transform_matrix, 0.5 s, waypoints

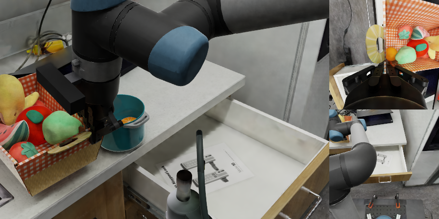R 641 324 307, 23 1 -97, 97 3 23, 5. Camera 149 595 746, 60 -55 -58, -67 -74 0
matrix: -0.035 0.973 0.227 0.641 0.999 0.034 0.008 0.324 0.000 0.227 -0.974 0.307; gripper: 0.005

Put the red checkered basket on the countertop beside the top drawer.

matrix: -0.035 0.973 0.226 0.640 0.999 0.034 0.008 0.324 0.000 0.226 -0.974 0.281; gripper: 0.000
